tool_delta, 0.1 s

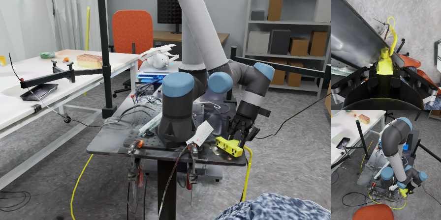R 258 525 928, -34 90 -26, 62 1 -79, 40. Camera 534, 0 39 92, 100 0 0

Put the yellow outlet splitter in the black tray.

R493500483500500500461
